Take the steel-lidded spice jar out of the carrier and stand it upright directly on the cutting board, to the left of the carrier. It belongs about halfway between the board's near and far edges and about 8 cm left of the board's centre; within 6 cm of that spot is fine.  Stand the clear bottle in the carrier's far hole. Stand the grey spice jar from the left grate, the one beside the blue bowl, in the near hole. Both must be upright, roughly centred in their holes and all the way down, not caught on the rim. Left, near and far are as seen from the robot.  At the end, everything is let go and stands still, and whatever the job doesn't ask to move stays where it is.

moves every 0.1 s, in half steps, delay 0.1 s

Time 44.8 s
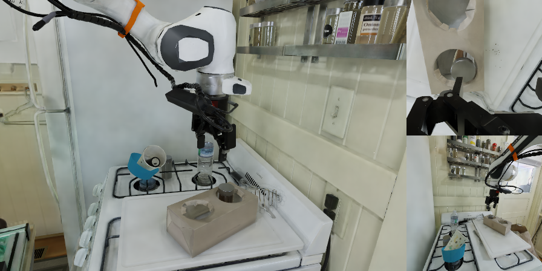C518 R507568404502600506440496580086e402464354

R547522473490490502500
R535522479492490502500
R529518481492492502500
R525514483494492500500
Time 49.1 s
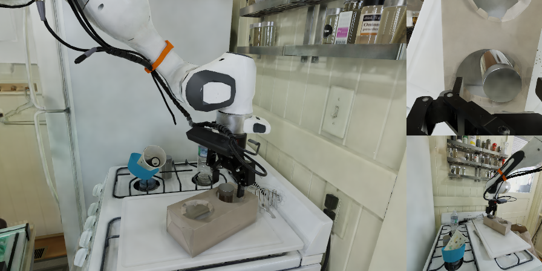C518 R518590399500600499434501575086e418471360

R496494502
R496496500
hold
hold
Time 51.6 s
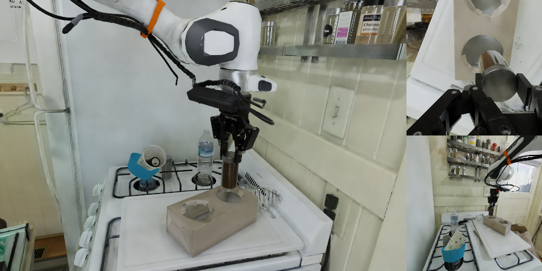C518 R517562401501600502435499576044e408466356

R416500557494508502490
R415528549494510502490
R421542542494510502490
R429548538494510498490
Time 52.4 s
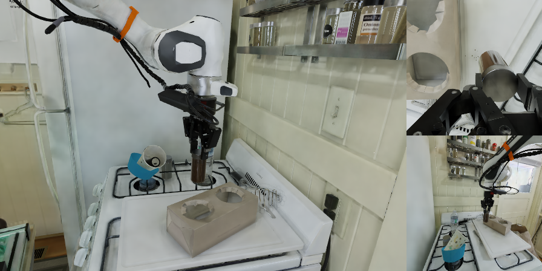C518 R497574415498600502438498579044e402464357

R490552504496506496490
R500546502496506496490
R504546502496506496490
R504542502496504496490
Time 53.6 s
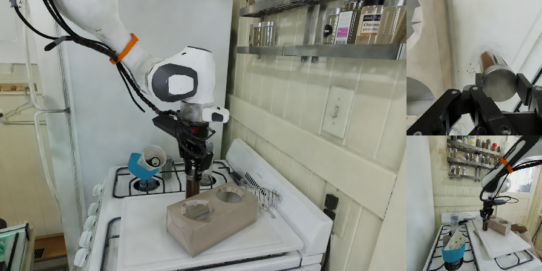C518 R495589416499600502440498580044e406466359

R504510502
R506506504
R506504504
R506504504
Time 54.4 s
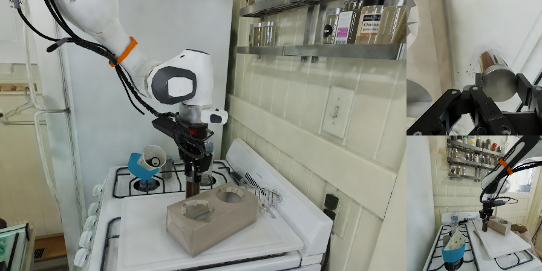C518 R495590416500600500441500581044e406466360

R506502498
R504502498
R504502500
hold
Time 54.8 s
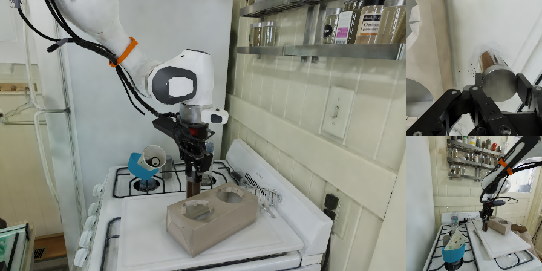C518 R495590416501600500441500581044e406466360

hold
hold
hold
hold
R498502500500498502540
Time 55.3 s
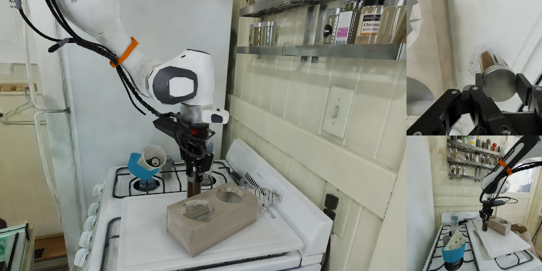C518 R496590416501600500441500581044e406467360

R498502500500498502540
R498502500500498502540
R498498500500498502535
R498494500500498500526
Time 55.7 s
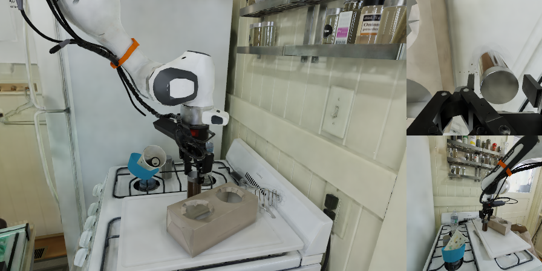C518 R495591416500600500441500581070e407467361

R498492500500498500516
R498492498500500500507
R496494498
R496494496
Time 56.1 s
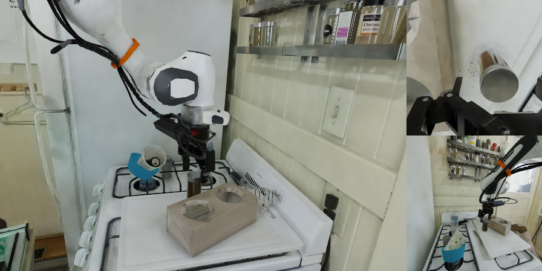C518 R496590416500600500441500581086e407467361

R494496496
R494496496
R496496496
R496496498
R496496498
hold
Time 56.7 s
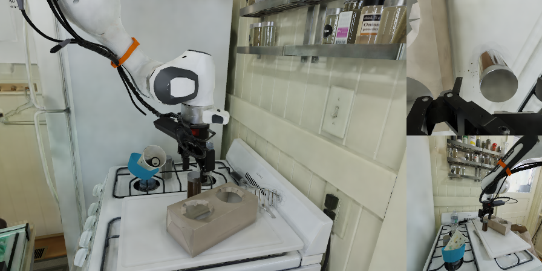C518 R496590416500600500441500581086e407467361

hold
hold
R498502498
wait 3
R500482500
R500464500
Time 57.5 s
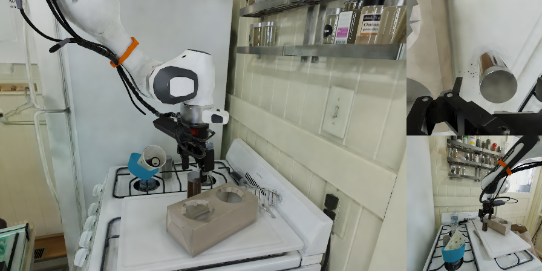C518 R495590416500600500441500581086e406466360

R503436518
R507412538
R512418566500504500500
R515436588
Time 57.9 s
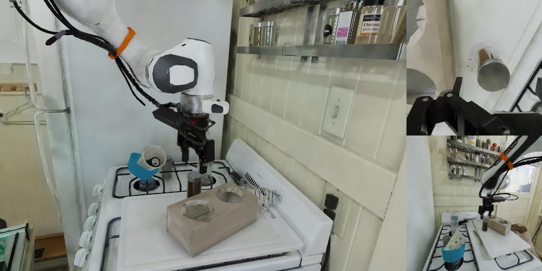C518 R495579419500600500441500581086e404465359

R517458600
R521476605500506502500
R529486607498506502500
R533492609498506502500
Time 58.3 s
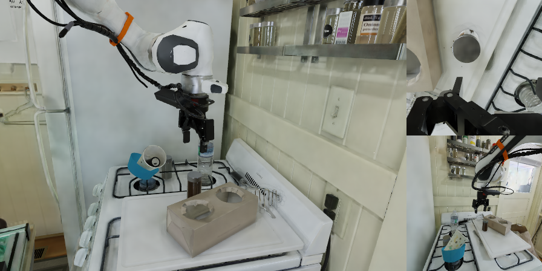C518 R495571432501600501442500582086e404466362

R535492611498506502500
R535492613498506502500
R535492613498506502500
R531498585
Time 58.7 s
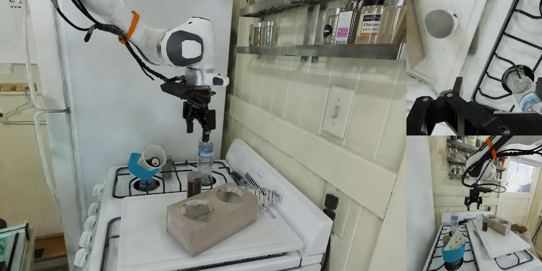C518 R497568446501600501444499583086e409470368

R533498585
R533498587
R533492601498504502500
R531492611498506502500
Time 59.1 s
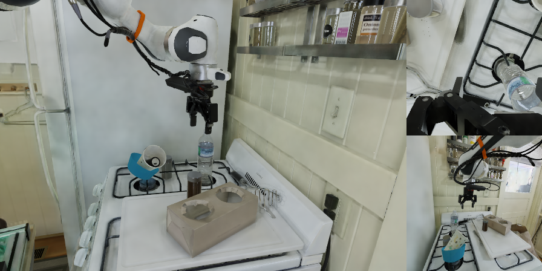C518 R499565456501600501445499583086e414474374

R531496611498506502500
R531500603498506502500
R531504589
R530514575
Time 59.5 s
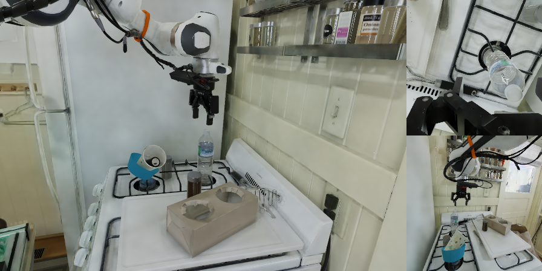C518 R501562469500600501446499584086e418481381

R528522563
R526528553
R521528545
R519526539
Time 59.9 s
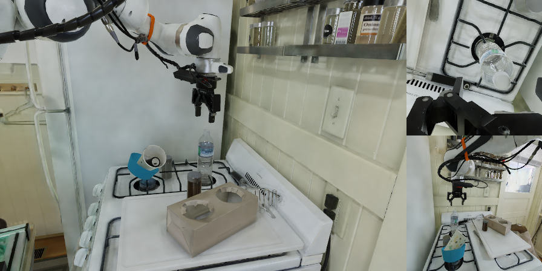C518 R502563476500600501447499585086e422486386

R515522534
R513526528
R511530524
R511534520
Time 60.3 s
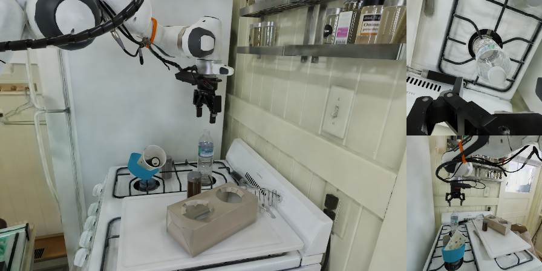C518 R503565478500600500447499585086e423489388

R511530518
R510524516
R510518516
R510516516
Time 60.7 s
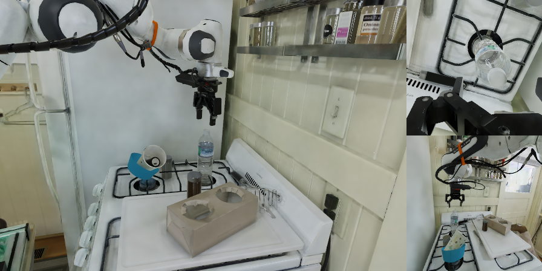C518 R503567478499600500447500585086e424490389

R510516516
R508516516
R508516514
R506512510
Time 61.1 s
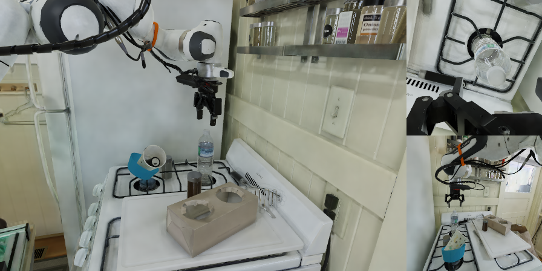C518 R504568480500600500447500585086e424491390

R504506506
hold
R500496498
R498494496
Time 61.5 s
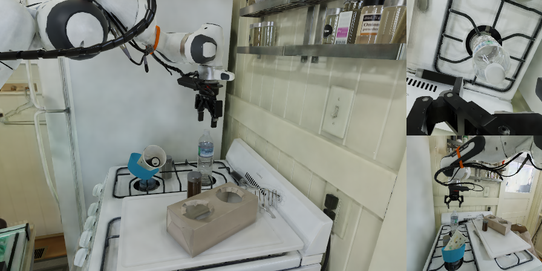C518 R505569481500600500447500585086e425493391

R498496494
R498498494
R498500494
R498500496
R496500496
R496500496
R496500496
R496500496
R496500496
R498500496
R498498496
hold
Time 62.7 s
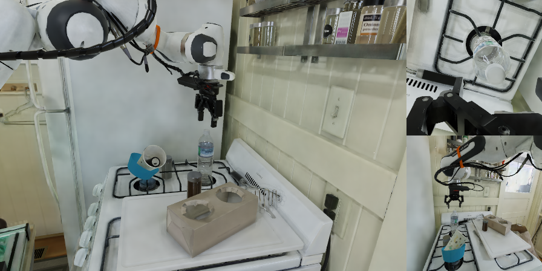C518 R505569480499600500448500585086e425493391

hold
hold
hold
hold
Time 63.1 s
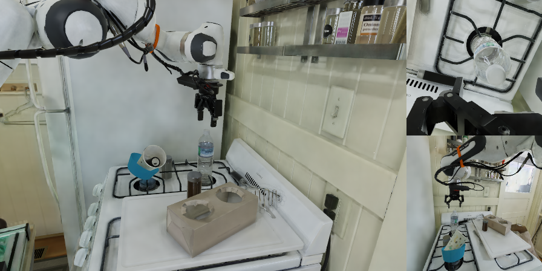C518 R504568480499600500448500585086e425492390

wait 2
R502516504
R504532506
R506550508
R508564510
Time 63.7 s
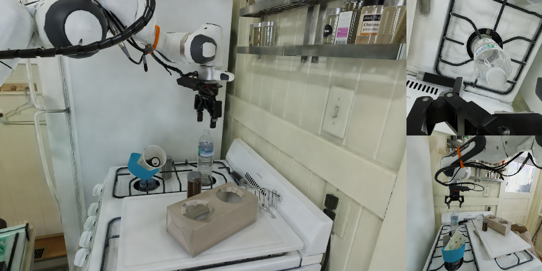C518 R504570480499600499447500585086e425492390

R510570510
R512568510
R512560510
R512548510
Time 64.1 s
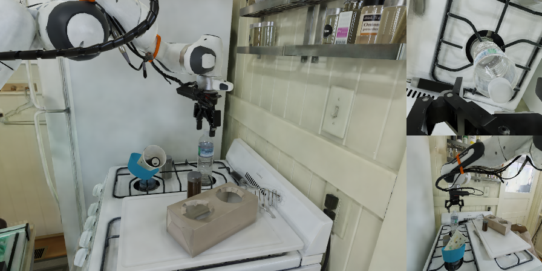C518 R504580480498600499447500585086e426494391

R512540510
R512532510
R512530510
R512524510
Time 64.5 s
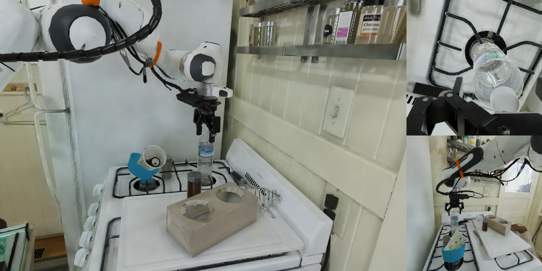C518 R504584480498600499447500585086e426495391

R512524510
R512526510
R512526510
R512522510
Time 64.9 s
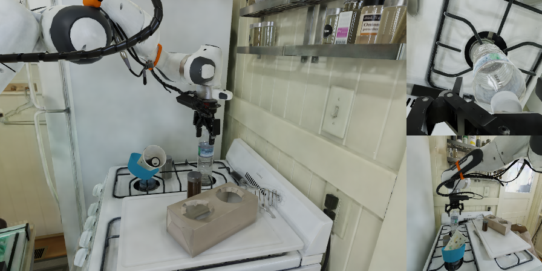C518 R504586480498600500447500585086e426495391

R512516510
R512512510
R512510510
R512510508
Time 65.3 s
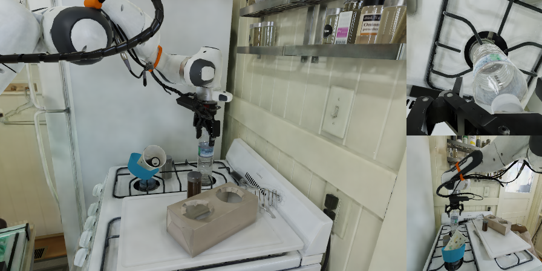C518 R504587480499600500447499585086e427495392

R510506506
R508502506
R506498504
R506496504
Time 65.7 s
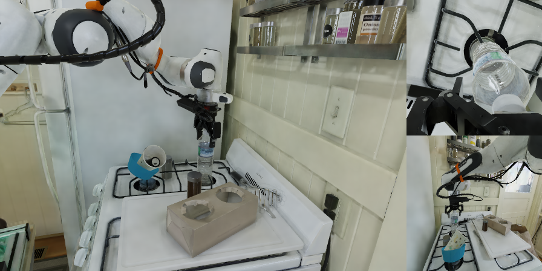C518 R505589481499600500447499585086e427496392

R502498502
hold
hold
hold
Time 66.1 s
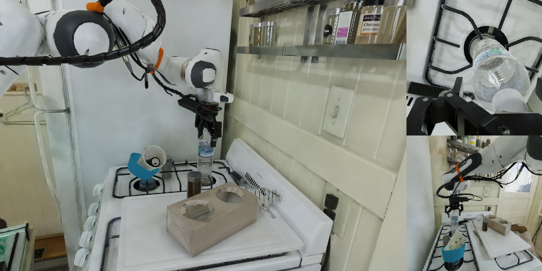C518 R505589481500600500447500585086e427497392

hold
hold
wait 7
R500498500500502500460
R500498500500502500460
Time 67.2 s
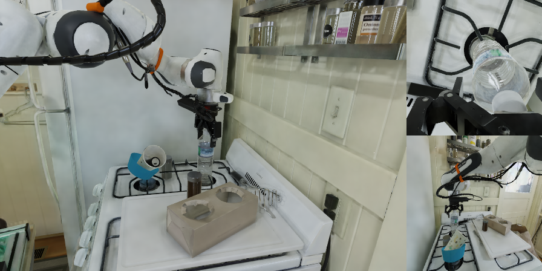C518 R505588481500600500447500585084e427497392

R500498500500502500460
R498498500500502500460
R498500500500502500460
R498500500500502500460
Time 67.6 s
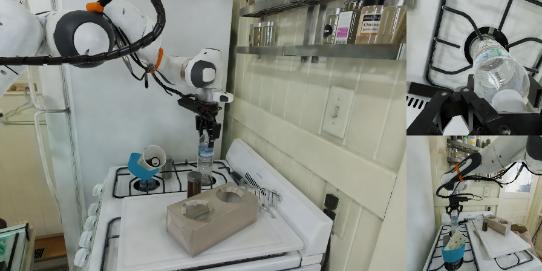C518 R505588481500600500448500585060e427497393

R498500500500502500460
R500500498500500500460
R500500498
R500486498
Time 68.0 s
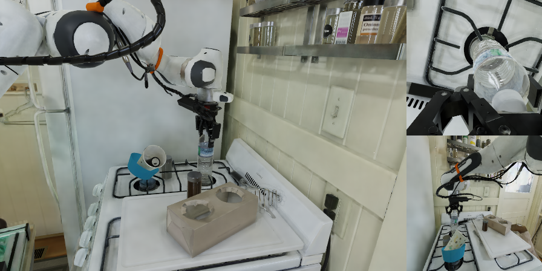C518 R505588481500600500448500585060e427497393

R500474500
R498440500
R498412500
R501382482
R503366464
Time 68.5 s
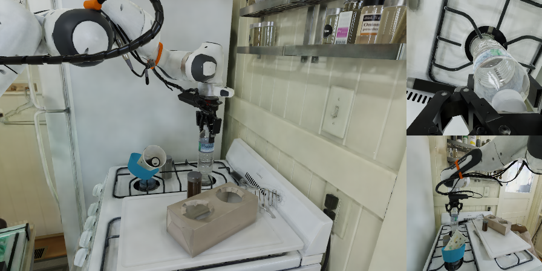C518 R506579481500600500448500586060e426495391

R508388438
R510414420
R511442408
R502472428
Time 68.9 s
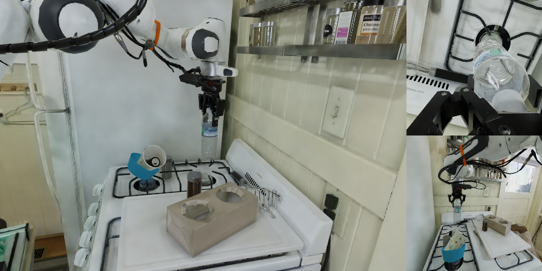C518 R508564474501600499450501586060e424489388

R498480424502496504490
R494482422502496504490
R497480410504494504490
R494482430504494504490
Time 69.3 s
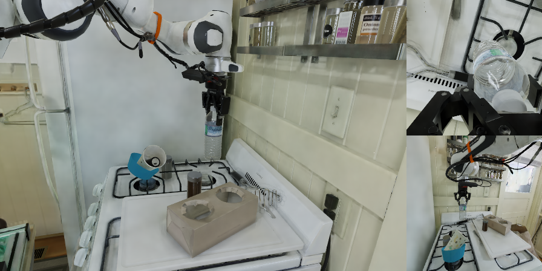C518 R511561461501600497450503586060e422484381

R496480426506494502490
R498478424506494502490
R499478416508494502490
R498482436508496500490
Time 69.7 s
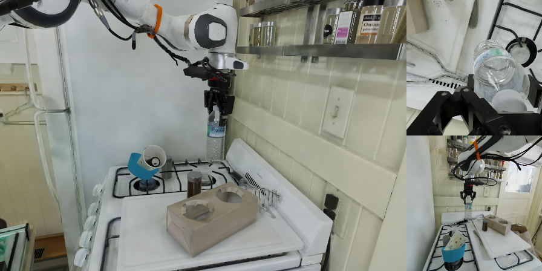C518 R512557450500600496450503586060e420479376

R500482432508496500490
R500482430508496500490
R502480420508494500490
R500484438508494500490
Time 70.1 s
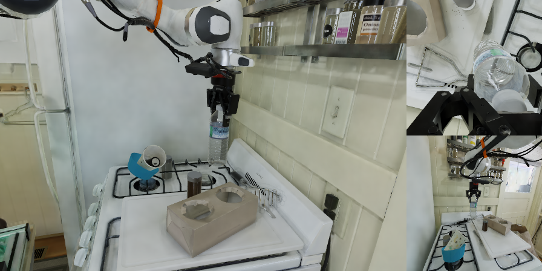C518 R514555440499600496450503587060e418475372

R500482436508494500490
R502480432508494498490
R504478422508494498490
R500484440508494498490
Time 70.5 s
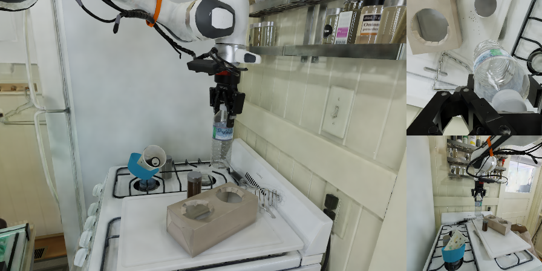C518 R516552429499600496450503586060e416472367

R502482438508496498490
R502482434508494498490
R506480424508494498490
R502484442508494500490
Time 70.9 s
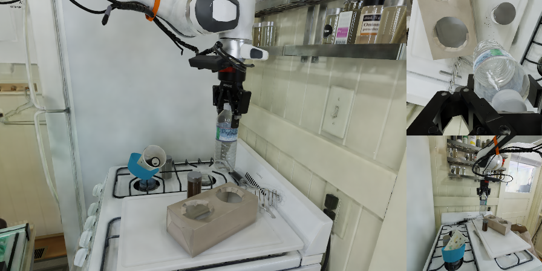C518 R518549418499600496450503586060e413470363

R502486438508494500490
R502490438508494500490
R502492434506494500490
R500492440506496500490
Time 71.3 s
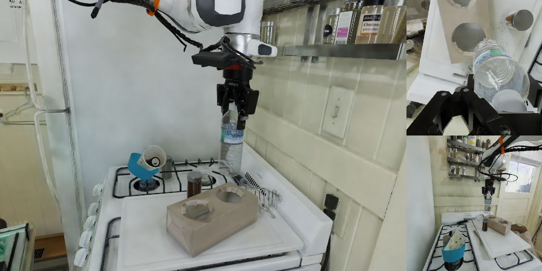C518 R520547406499600497450502586060e412468359

R497502452506496500490
R495510466506494500490
R493518476508494500490
R495518482508494498490
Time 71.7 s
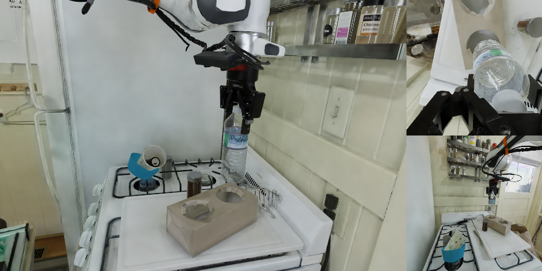C518 R521547399498600497450502587060e411467357

R498516486508494496490
R498512492508494496490
R498512496508494496490
R498514500508494496490
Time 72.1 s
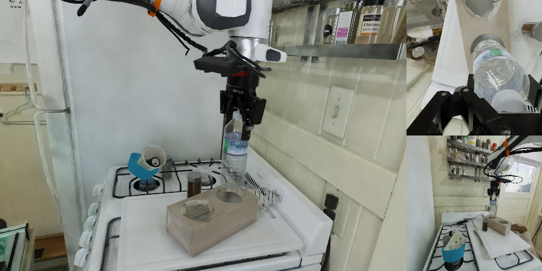C518 R521550397498600497450502586060e410467356

R498518502508494496490
R498514502508496496490
R498508502506496496490
R498502504506496496490
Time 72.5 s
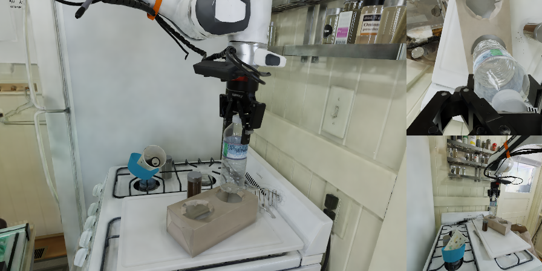C518 R521552396498600497450502586060e410467356

R500500504506496496490
R500498504508496496490
R500498504506496496490
R498498504506496498490
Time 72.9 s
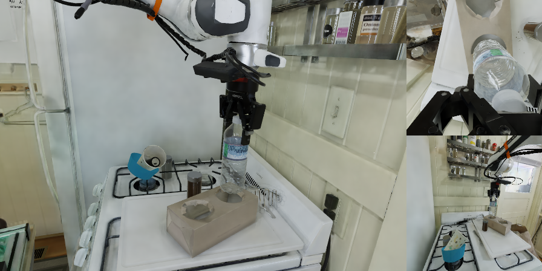C518 R521552396499600498449501586060e410467356

R496500502
R496500504
hold
hold
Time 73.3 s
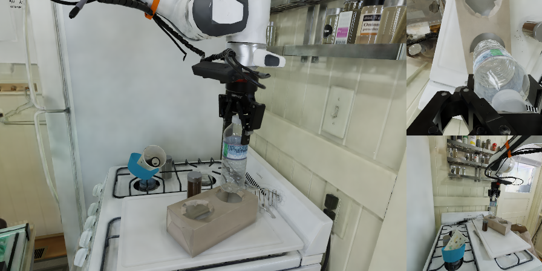C518 R521552397500600500448500585060e409467355

hold
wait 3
R502510500
R502518500
R502534500
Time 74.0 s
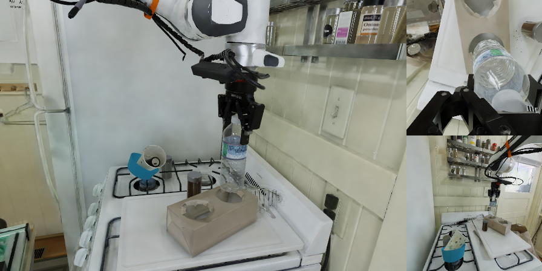C518 R520552397500600500448500585060e409466355

R502544502
R502562502
R504574502
R504562502
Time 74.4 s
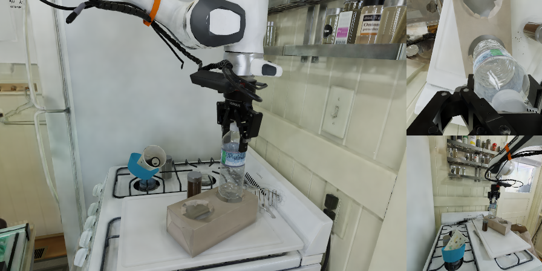C518 R520558397500600500448500585060e409467356

R506560502
R506552502
R506548502
R506542502
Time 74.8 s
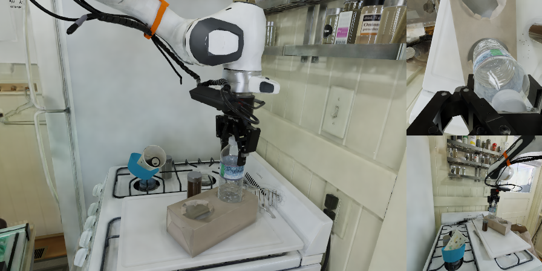C518 R520567396500600500448500586060e411468356

R506530502
R506526504
R506522504
R506524504
